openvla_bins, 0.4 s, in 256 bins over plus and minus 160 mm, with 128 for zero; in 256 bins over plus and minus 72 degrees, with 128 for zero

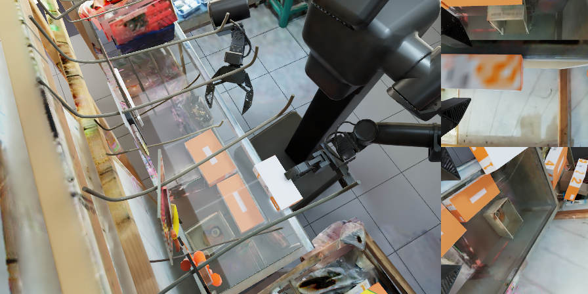R 17 -104 961, -18 95 26, -98 -20 8, 103. L 215 111 969, -89 42 -18, 0 -39 -92, 70. Camera 956, 0 -40 -92

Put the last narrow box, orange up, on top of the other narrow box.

128 128 128 128 128 128 254 125 129 128 128 128 128 62
